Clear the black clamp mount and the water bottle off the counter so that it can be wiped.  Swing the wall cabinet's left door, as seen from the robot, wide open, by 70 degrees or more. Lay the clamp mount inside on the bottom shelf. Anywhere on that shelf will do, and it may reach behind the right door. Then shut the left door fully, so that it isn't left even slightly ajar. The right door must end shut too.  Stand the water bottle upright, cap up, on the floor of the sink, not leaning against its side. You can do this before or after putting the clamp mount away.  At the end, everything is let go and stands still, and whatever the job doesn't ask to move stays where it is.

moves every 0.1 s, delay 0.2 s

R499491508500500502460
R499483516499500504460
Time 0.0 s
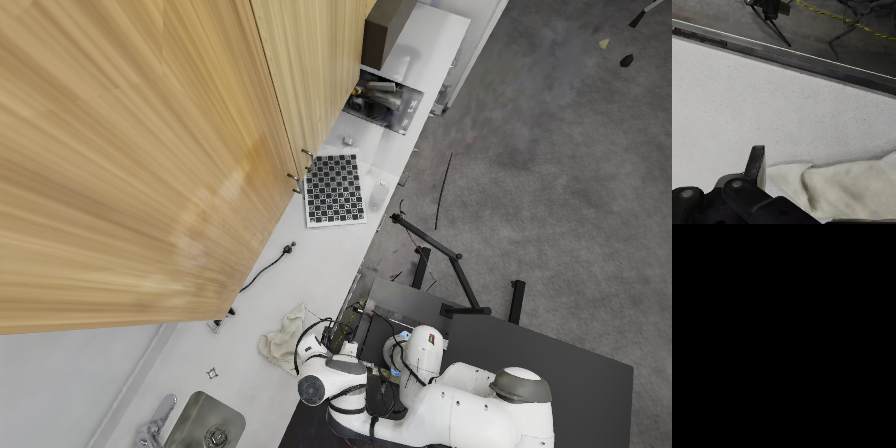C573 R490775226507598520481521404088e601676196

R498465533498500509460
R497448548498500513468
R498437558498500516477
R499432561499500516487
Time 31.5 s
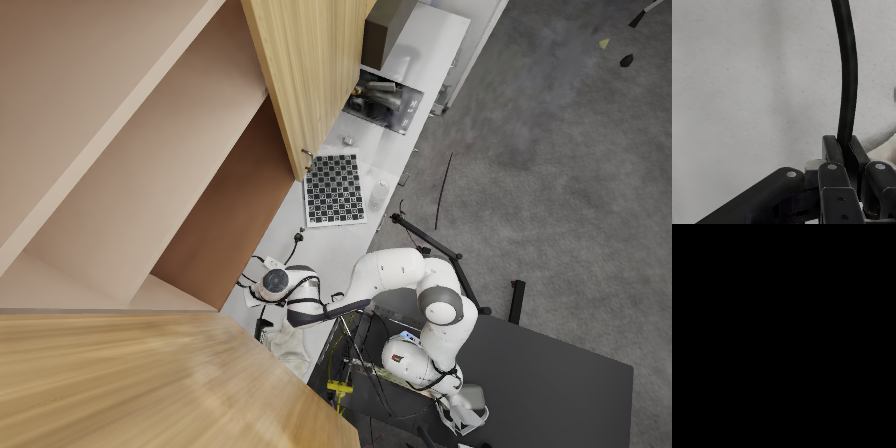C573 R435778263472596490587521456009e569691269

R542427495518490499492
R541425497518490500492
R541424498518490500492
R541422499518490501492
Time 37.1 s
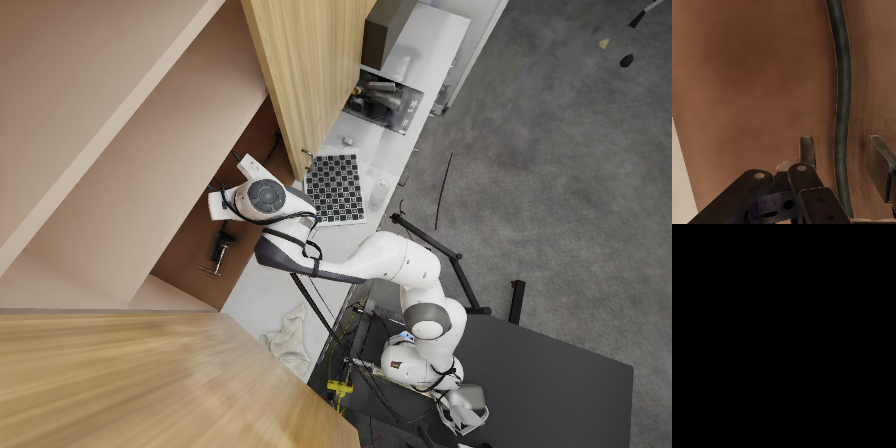C573 R422696327449583523570555454036e555687263

hold
hold
hold
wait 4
R500497501
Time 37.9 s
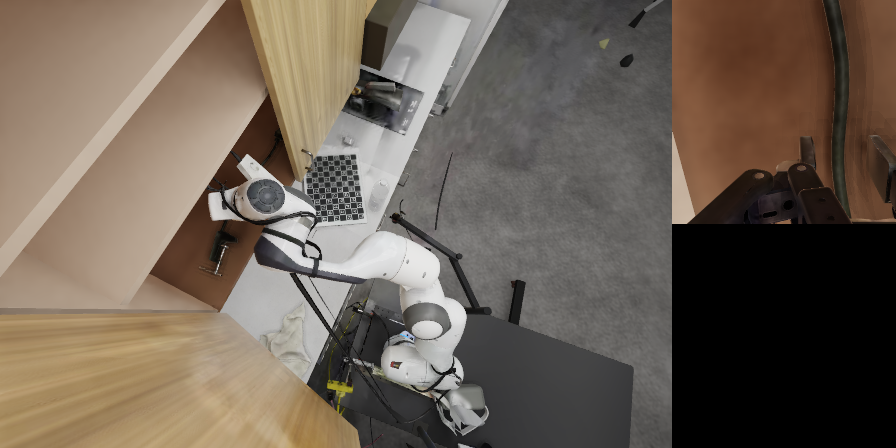C573 R422696326450583523570555454036e555687263

R501497501
R501498501
hold
hold
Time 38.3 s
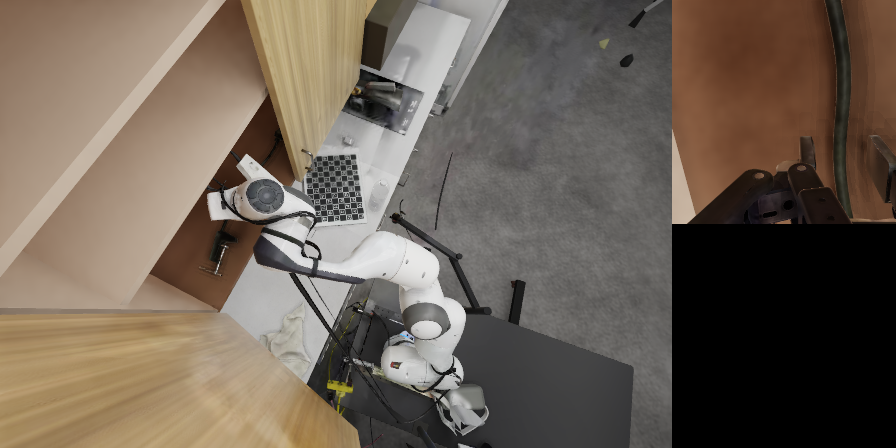C573 R421696327450583523570555454036e554687263

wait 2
R505491497
R511483495
R523469486499501500500
R534458478497503499500
R549457463492509498500
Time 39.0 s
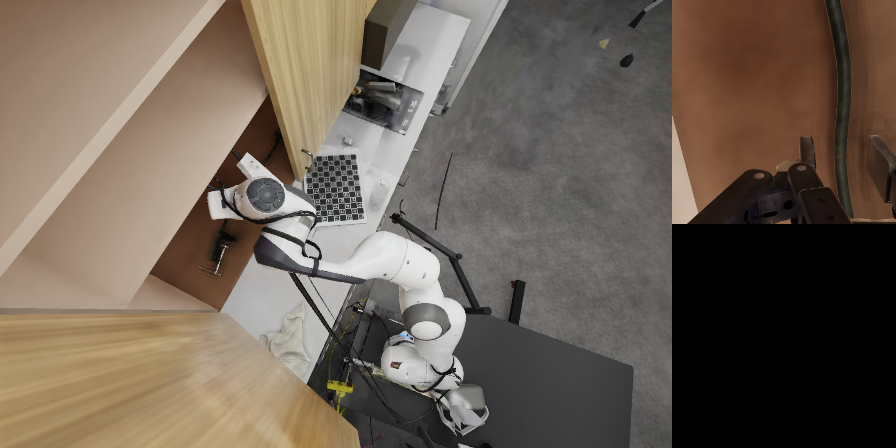C573 R423694327450583524570555454036e555686262

R559462451487514496500
R565469441483519495500
R567477436481522493500
R567483434480524492500
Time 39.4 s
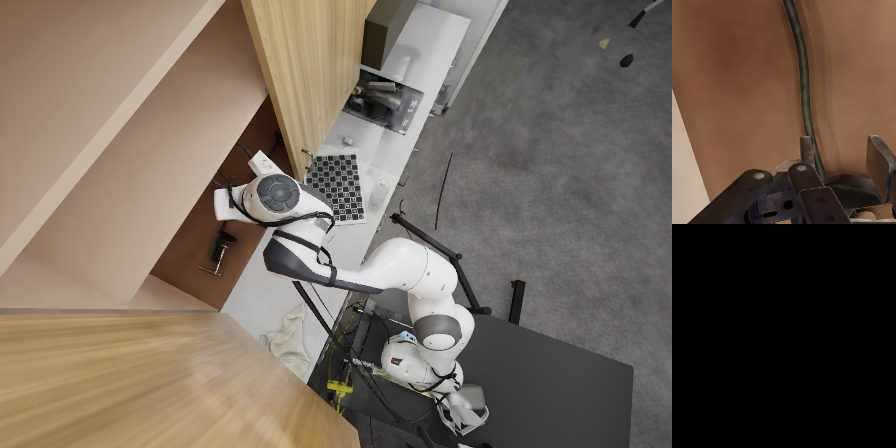C573 R436680318453586521567550445036e560682257

R566486435480525492500
R565487435480525493500
R564486435480525493500
R562486434480524493500
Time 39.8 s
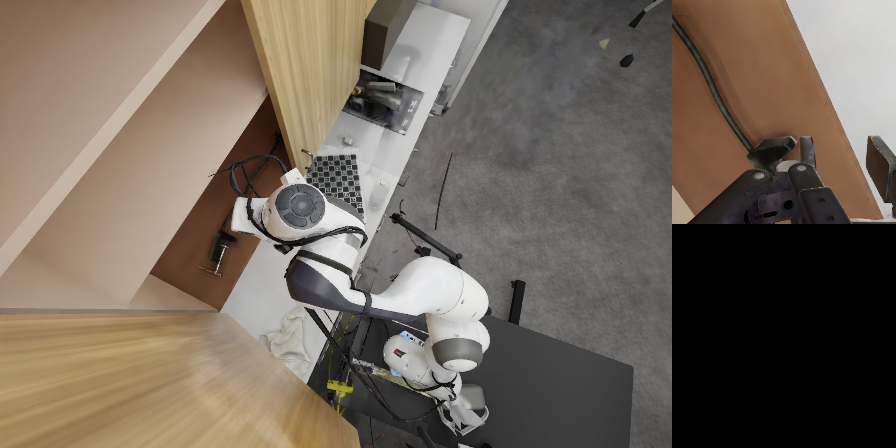C573 R456671300463592513556533424036e569676248

R561486433480524494500
R559485431482523494500
R558484429483523495500
R557484427484522495465
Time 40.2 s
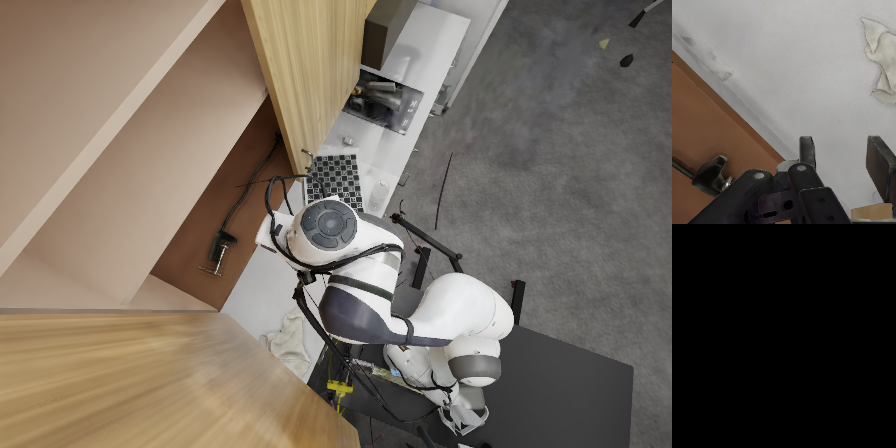C573 R475666281473596503537514408036e576674242

R556486426485522495465
R554488424487522494467
R553490423488521494477
R550493420490521493486
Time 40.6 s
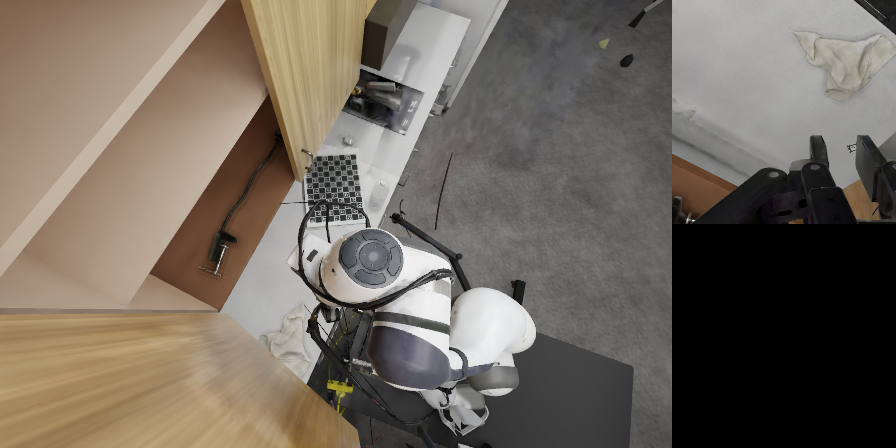C573 R492659261478597495517498401019e583673238

R548495419491521493500e531502475
R547498417492520492500
R545499416493520492500
R543501415495520491500
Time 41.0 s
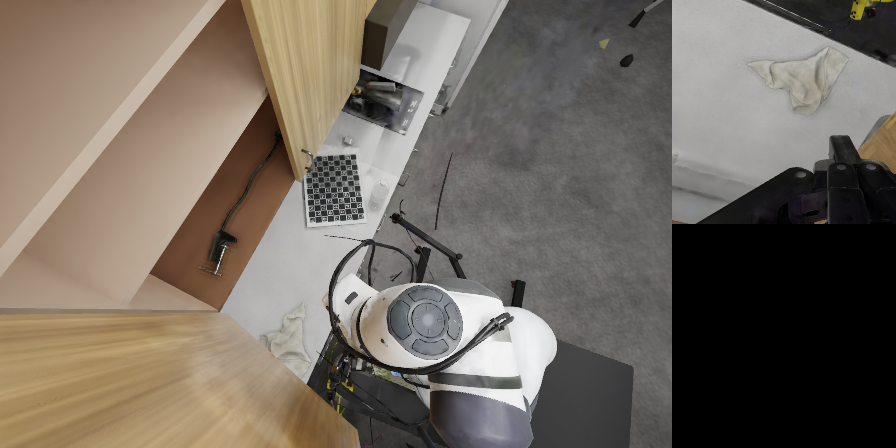C573 R507654239482598489497488401000e590673233

R541502414496520491500
R540503413497520490500
R540504413497520490500
R537504414498520490500
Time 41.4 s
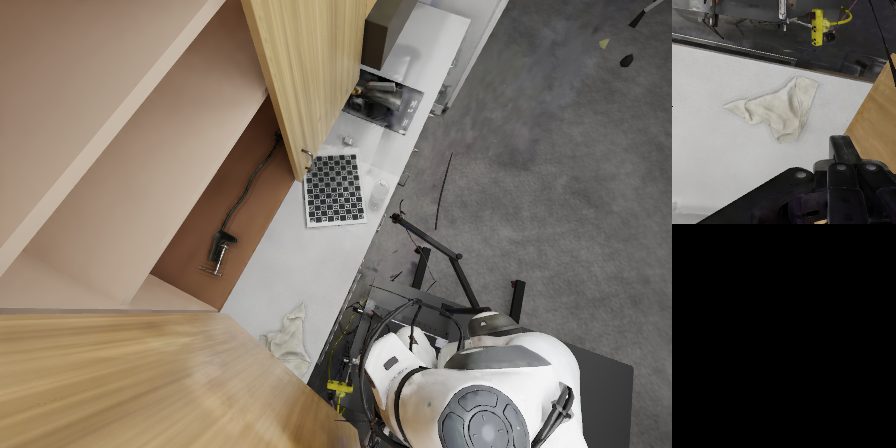C573 R520651215487598487479484403000e595673226

R535503416499520490500
R525504423501521492500
R516505429502522493500
R499508439505523495500
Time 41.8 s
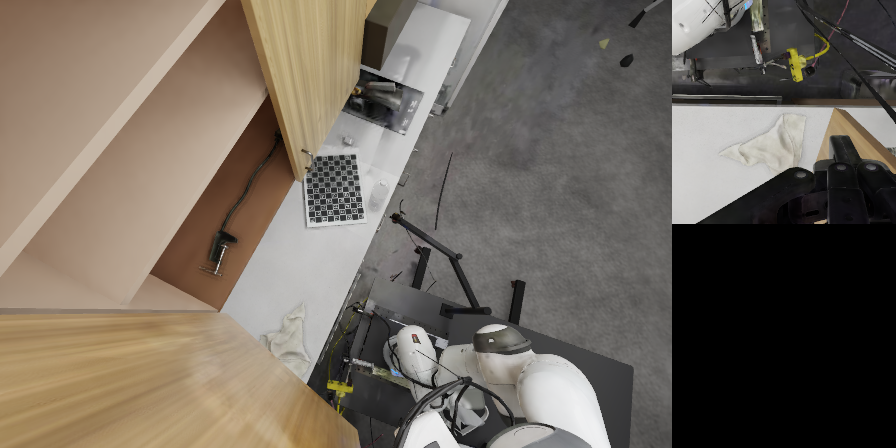C573 R532651190493599487462485409000e597673219

R486511446507524495500
R468516456511525497500
R455519463513525499500e474493462
R436523476518527502500e469493463
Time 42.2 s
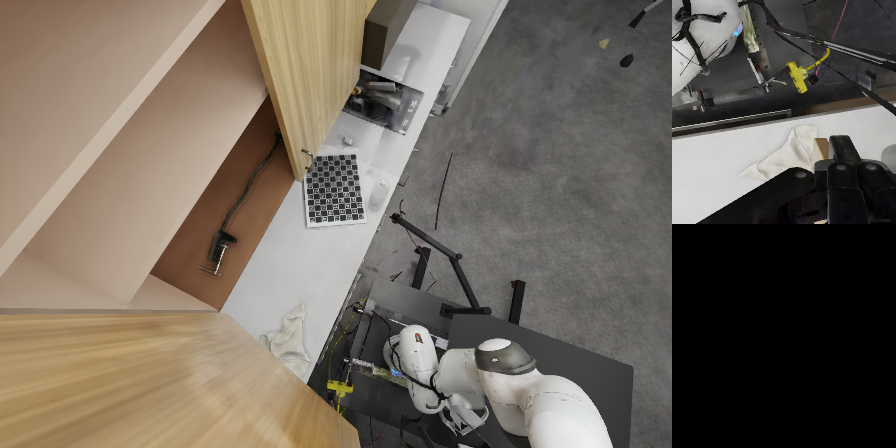C573 R535652174494600494444491418000e596672211

R424527485521528505500
R414530493523528506500
R410532497524528507500
R414533505524528507500
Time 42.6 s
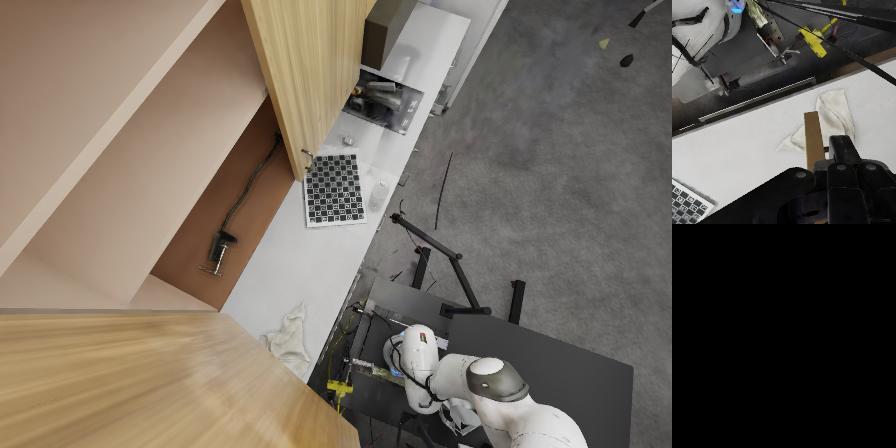C573 R519658167492599513426503433000e588670202

R421533510524527508500
R439531523522526509500
R455530533520526511500
R475527546519525512500
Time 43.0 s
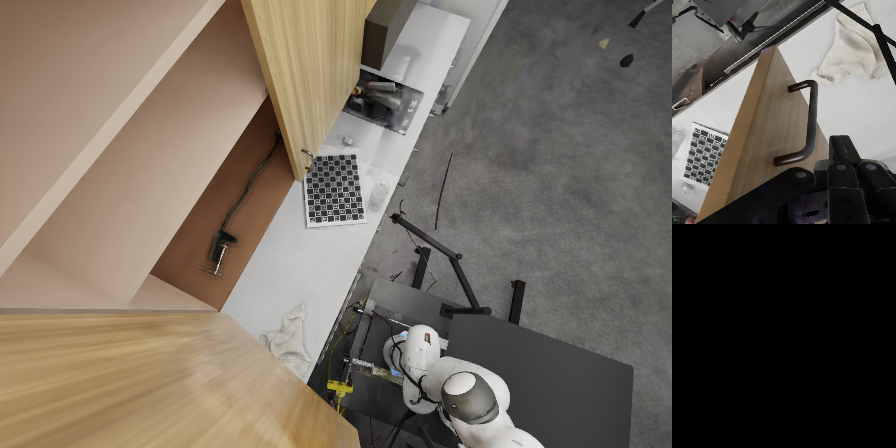C573 R496666169491591540410510457000e576669196

R491526554519524514500
R500522549516519512500
R506520542514516510500
R506516529510510507500
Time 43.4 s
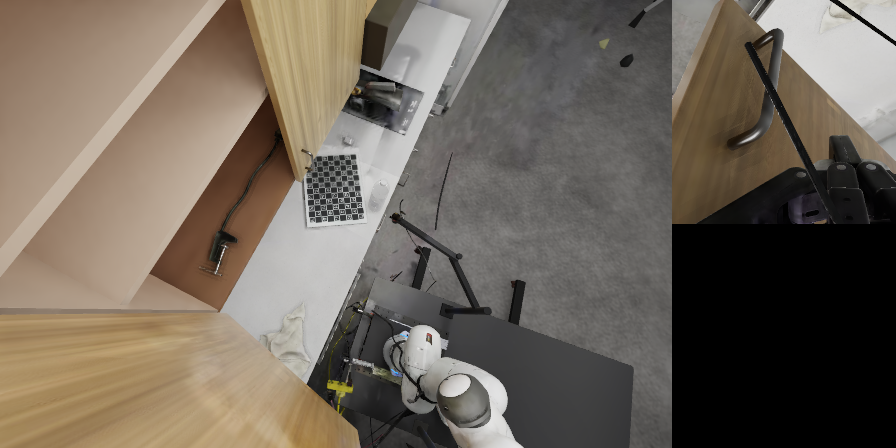C573 R486671180493583555402506479000e575669195

R504514519507507504500
R501513512505504503500
R498512509504503502500
R497511508503503502500
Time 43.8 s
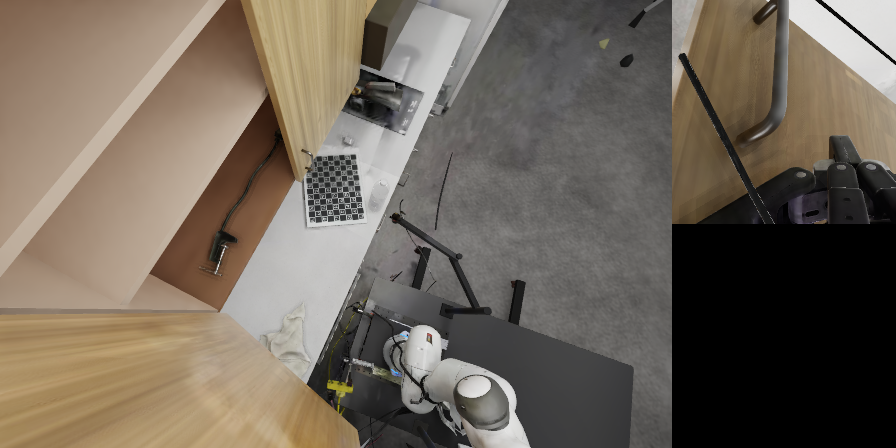C573 R488673187493578562401501488000e582670194

R497511507503503501500
R498510506502502500500
R499508503
R500505500
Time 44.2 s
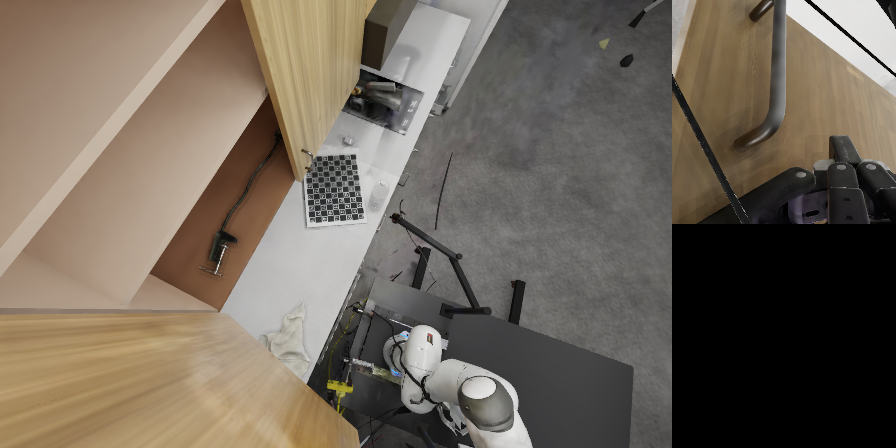C573 R488674189493577563401500490000e584671194

R501502498
R501500497
R500500497
R500500497
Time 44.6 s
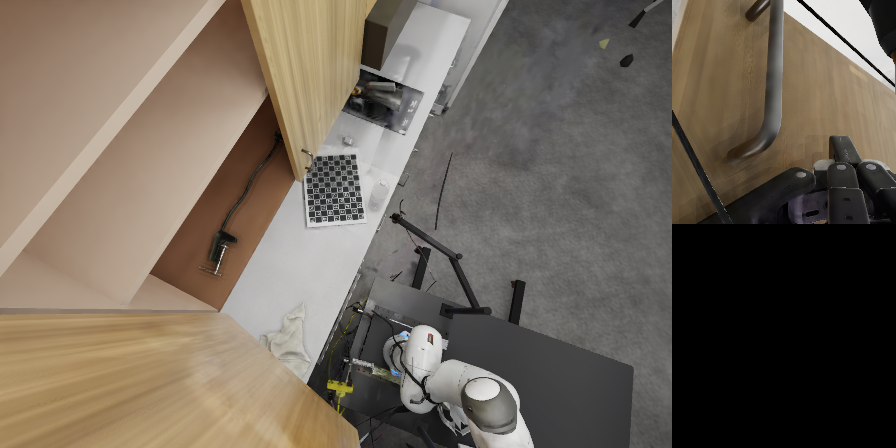C573 R488676190494576565400500491000e585671193

R499500498
hold
hold
hold
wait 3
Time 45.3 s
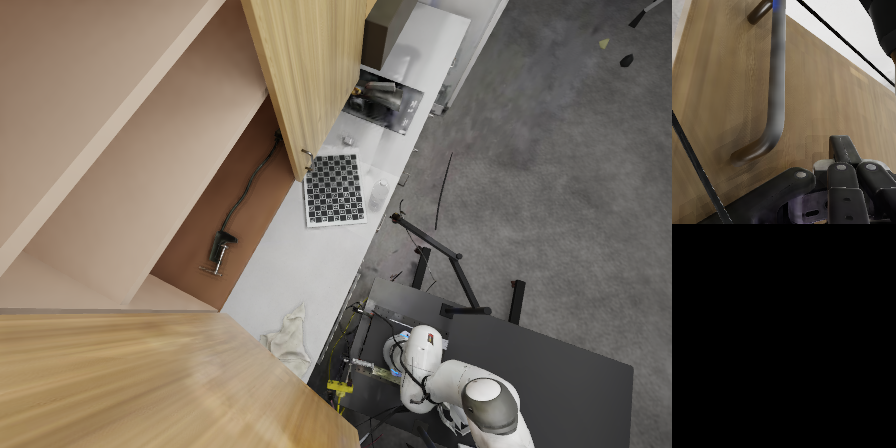C573 R488676190494576565400500491000e586671193

hold
hold
hold
hold
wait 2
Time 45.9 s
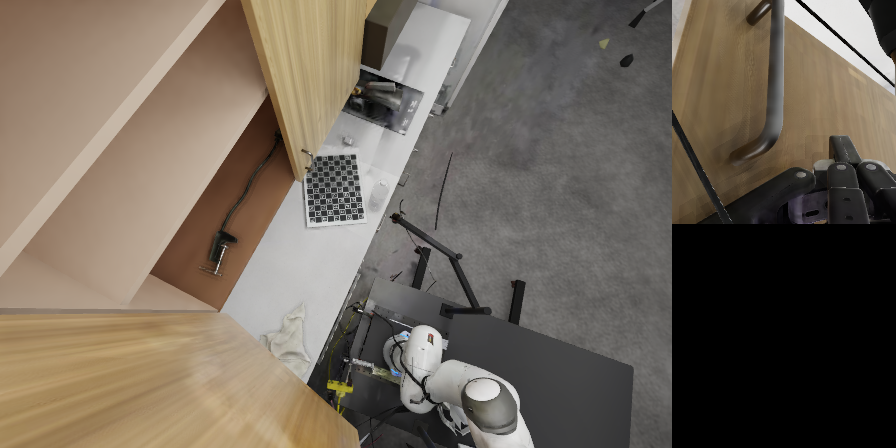C573 R488676189494576564400500491000e585671193

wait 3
R506500505
R509500510
R518501524501499500500
R526503538501498500500
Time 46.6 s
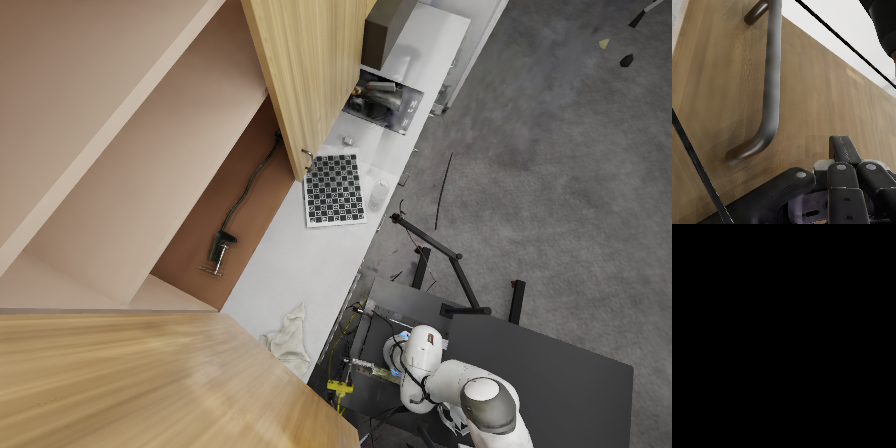C573 R487676189494577564400500490000e586671193

R535506554501497501500
R540509566501495501500
R542512575501494502500
R541514580502493502500
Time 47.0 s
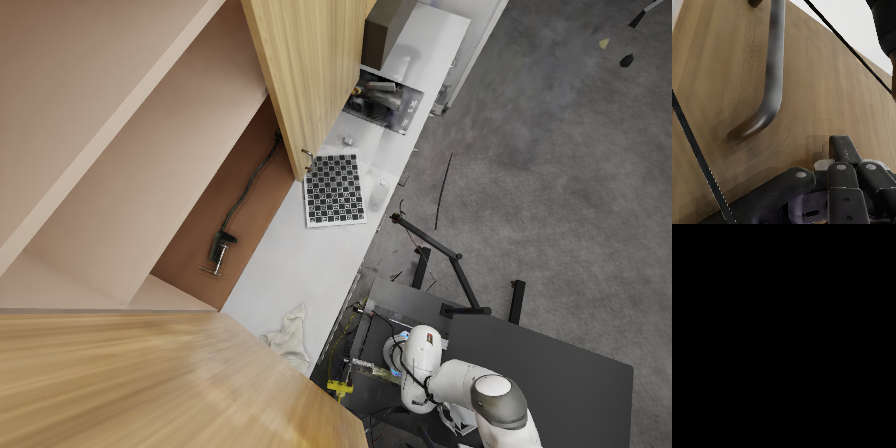C573 R492675198494577563401501489000e592673195

R535516584503493502500
R529517585504493501500e558533518
R521519586504492501500e549530517
R515519585503492501500
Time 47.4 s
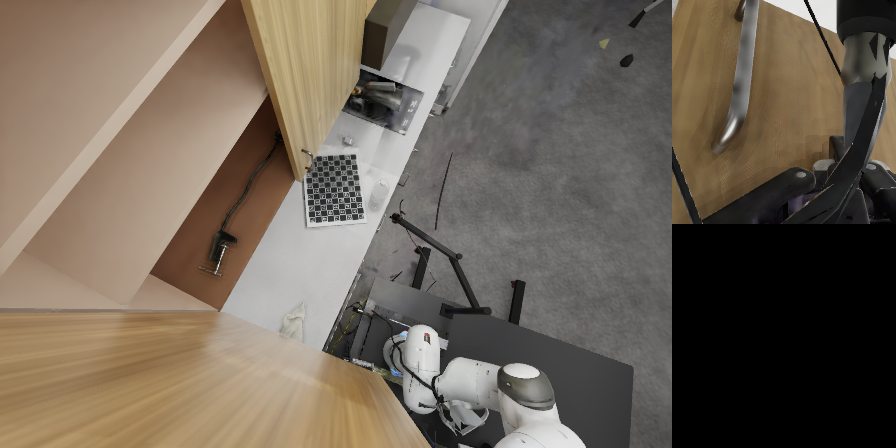C573 R502675219490578562401500484000e608679199

R508518585503492501500
R503518584503492501500
R496518582503491500500
R490518580503491500500
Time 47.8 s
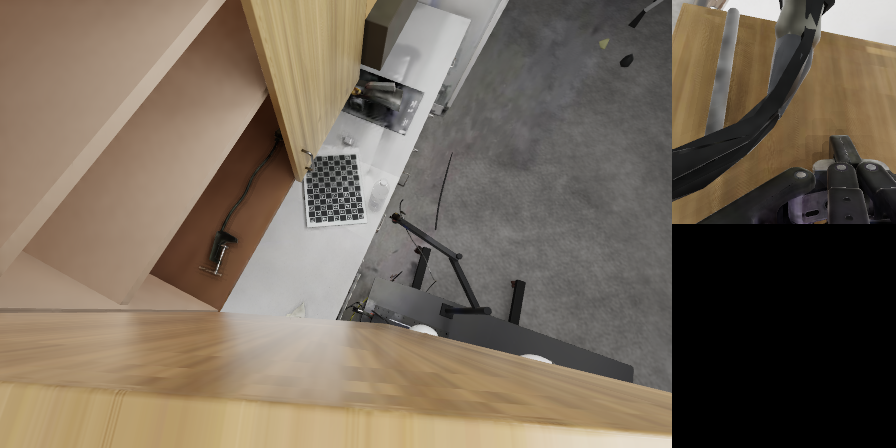C573 R506677240487578561402499480000e617684202

R483517578503491500500
R477516576502491500500e497496521
R470516574502491500500e488490521
R464515572502491499500
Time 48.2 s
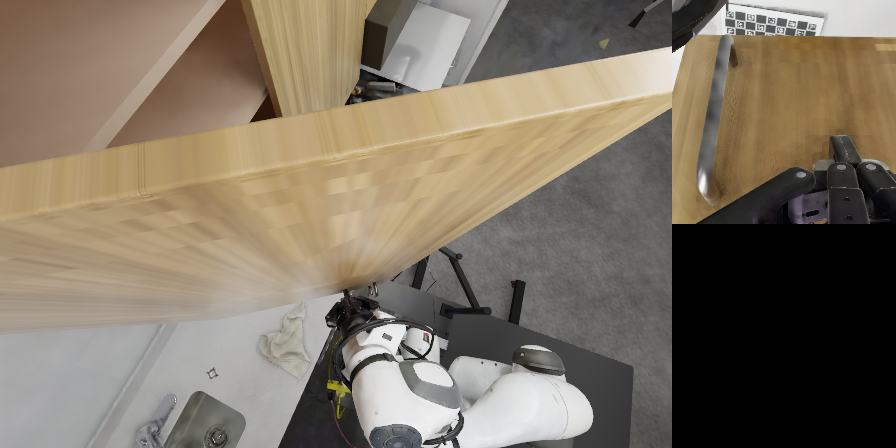C573 R505679268482577561404499473000e619685207

R457514570503492498500
R453513569503492498500
R447510564502493498500
R443508561502493498500
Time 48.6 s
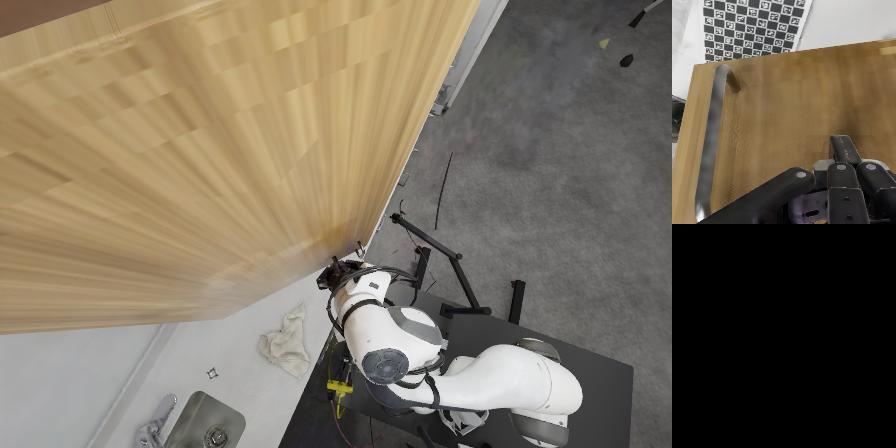C573 R497683289477577559406498466000e615682212

R441506556502493498500
R440505552502493498500
R442505545502494498500
R443505539502494498500
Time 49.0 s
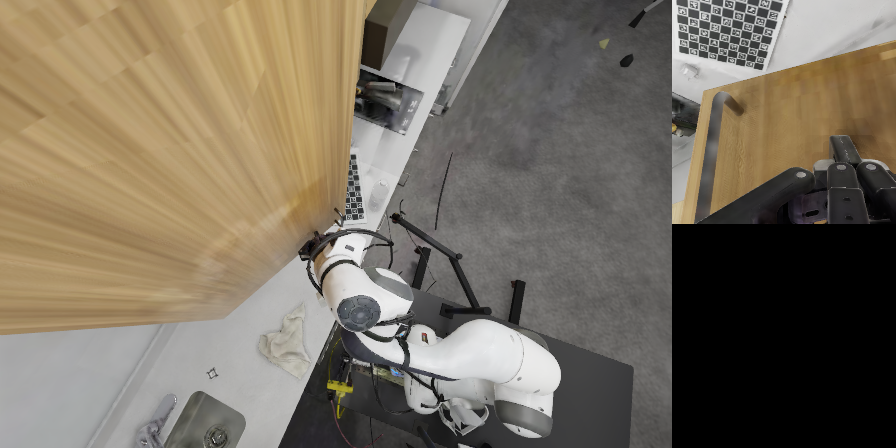C573 R484685306473577558408498461000e604676218

R446506531501494499500
R450505526500494499500
R456505520500495499500e455490506
R462504516500496499500e460492504
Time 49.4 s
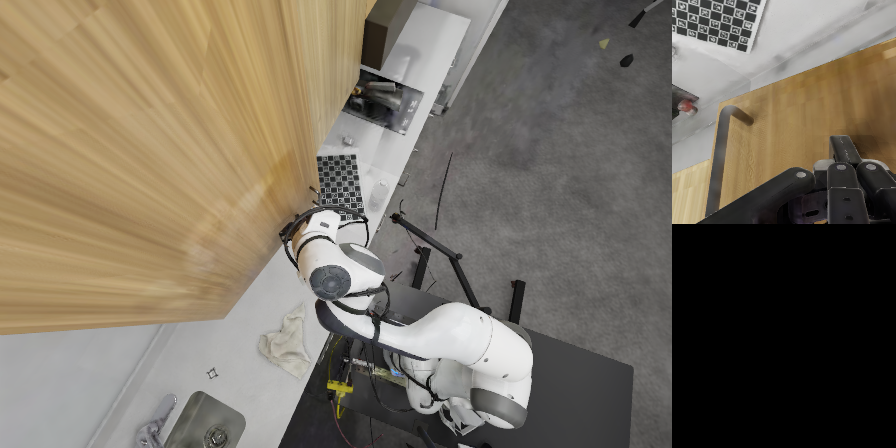C573 R470686318471576558410499456000e590671223

R468504512500497499500
R473504510
R476504508
R477504507
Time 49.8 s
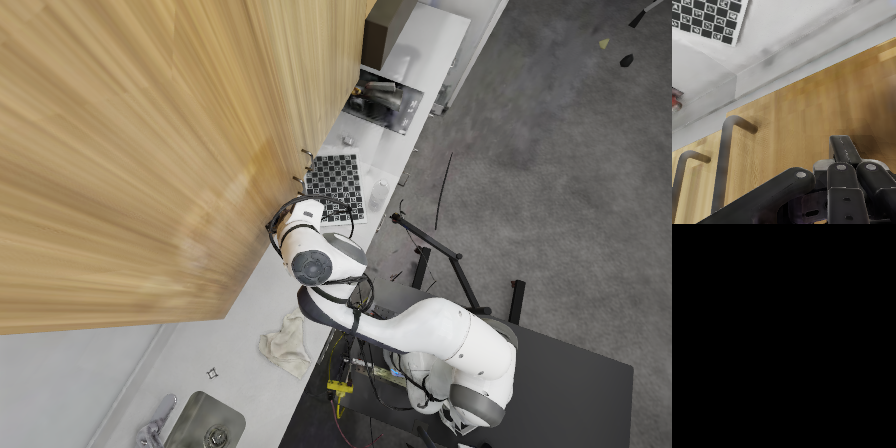C573 R462687322470576557411499454000e581669224

R481504504
R485504502
R485504501501497500500
R485504501501497500500
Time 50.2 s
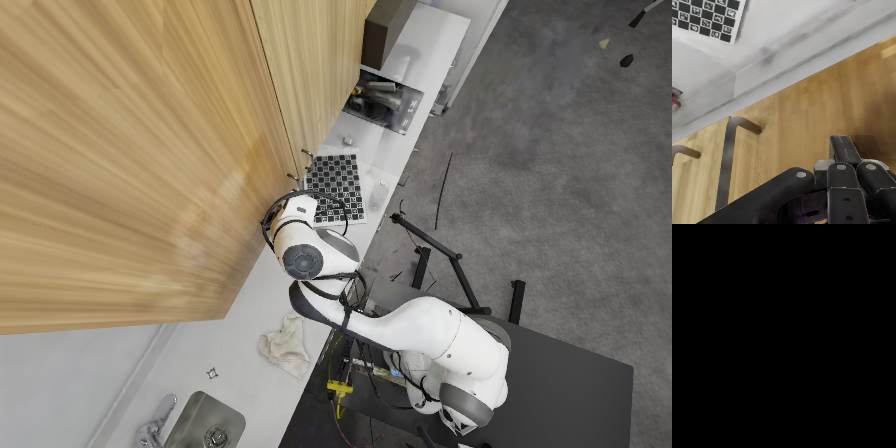C573 R459687324471577557411500455000e576669224

R485504500
R485504500
R485504500
R485504500
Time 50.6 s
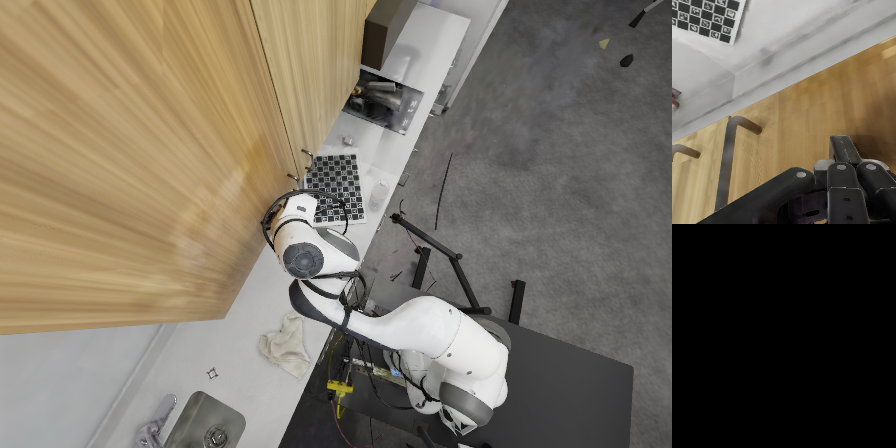C573 R459687324471577556411500454000e576669224

R485504500
R485504500
R485504500
R485504500
R485504500
R496505497501498501540
R508507493501498501540
R530510487501499501540
R550514479502499501540
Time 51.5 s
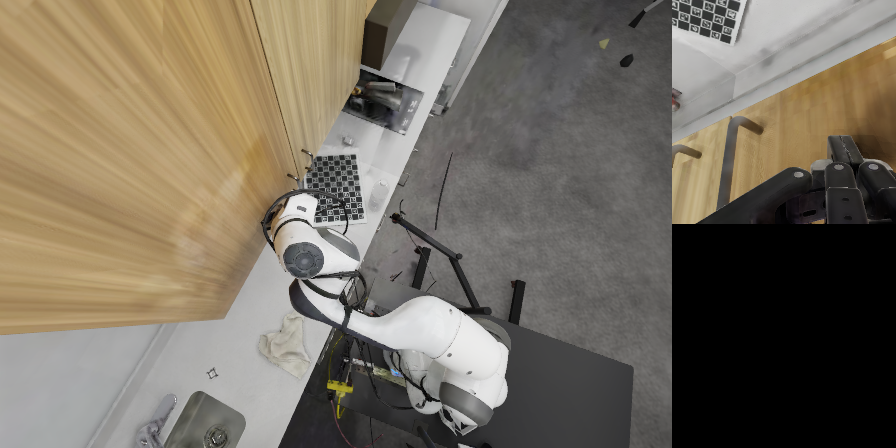C573 R460687325471577556411500454007e577669224

R565523483501504501540
R575530487499509502540
R573541501498517502532
R567548513498524501524
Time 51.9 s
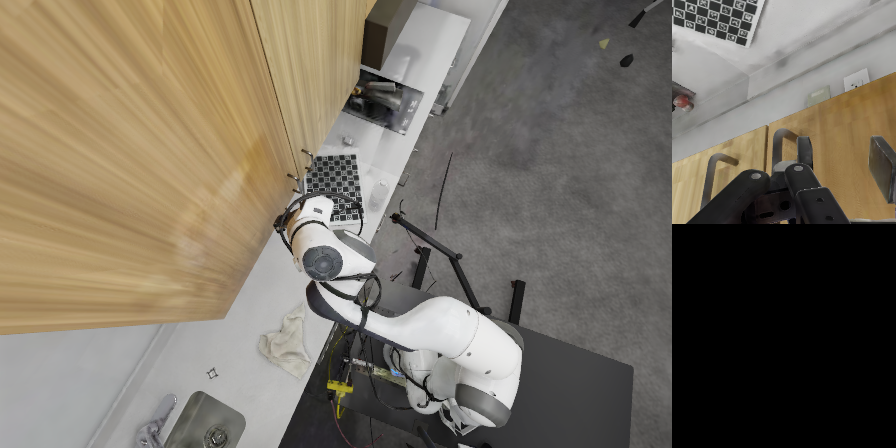C573 R469688325472577558411501455039e584670224

R559554524498530500515e507500483
R554557531498533500506
R552556536498535499500
R551555541498536499500
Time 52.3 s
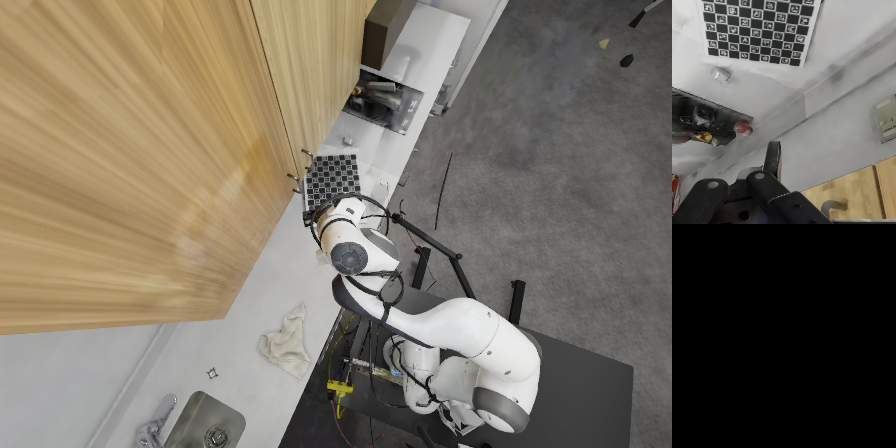C573 R492699331484578560402497478071e594672220

R550554544498536499500
R551554546498537499500
R551551547499537498500
R550548549499537498500
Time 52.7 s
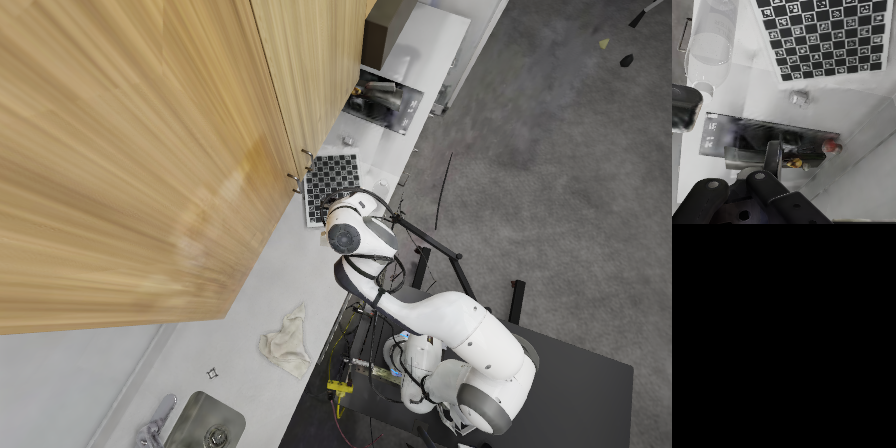C573 R505713342502581559400496509071e588670218

R548547549499537498500
R547547550498537499500
R544546549498536499500
R543545549498535499500
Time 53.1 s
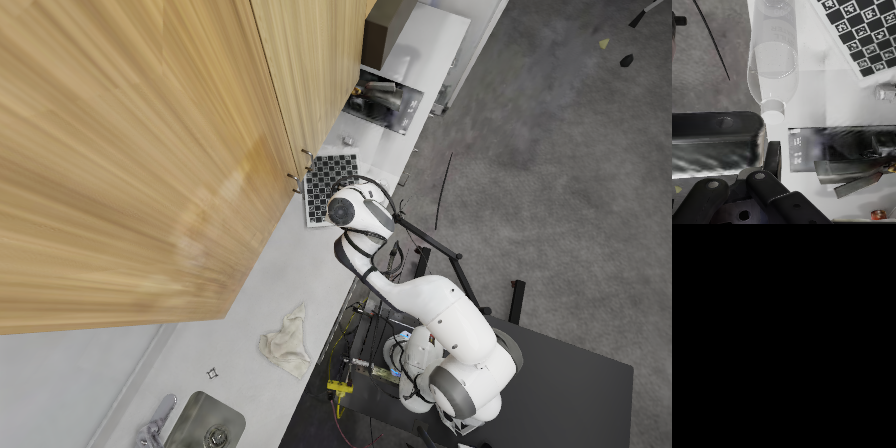C573 R524729357525583550412498547071e573669224

R533536541500529498500
R524528534500522497500
R511517522501514497500
R504509512501508499500
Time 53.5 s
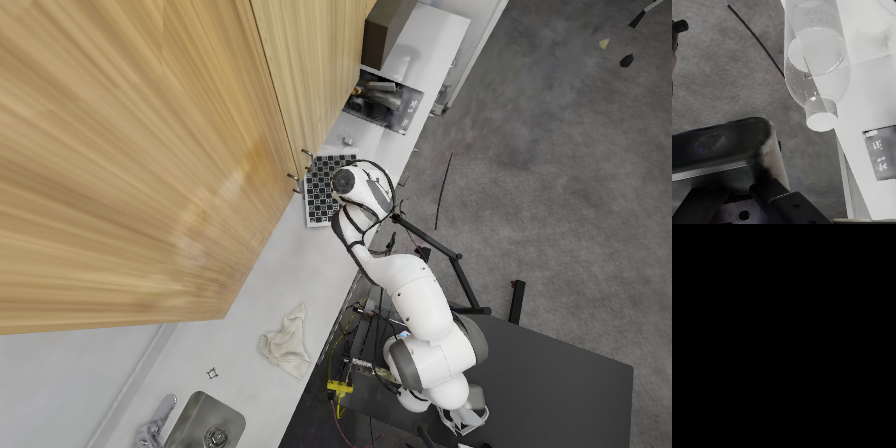C573 R537741369538585537431500572071e555671233

R501503504501505499500
R501501499500503500500
R502501496
R503502495
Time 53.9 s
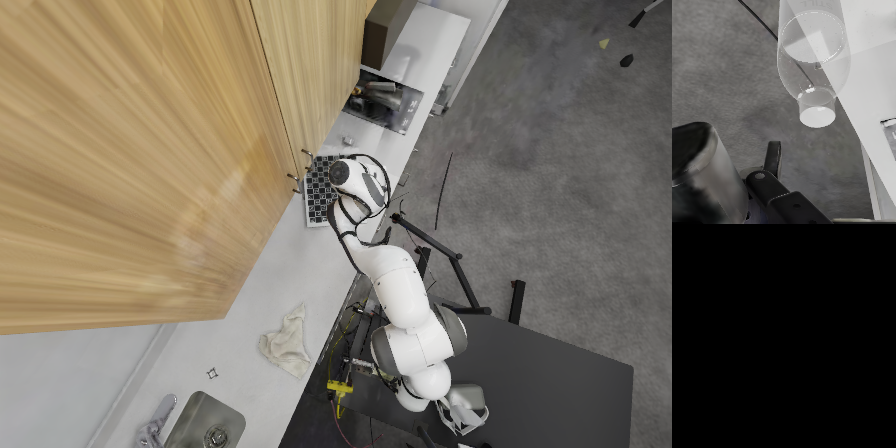C573 R538744374543583535436500577071e547675237

R502503495
R501503495
R500502496
R499502497
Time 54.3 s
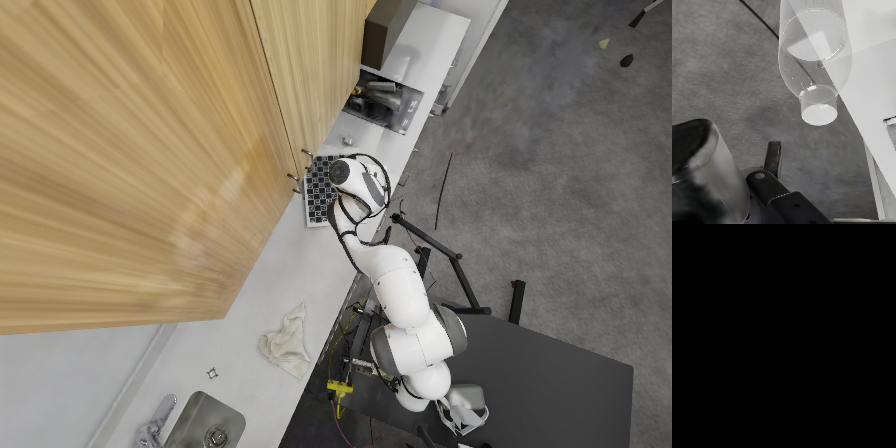C573 R539744374543583534437500578071e547675238

R499502498
R499501498
R499501498
R504515502500500501491
R509526505500500501491
R512532508500500501493
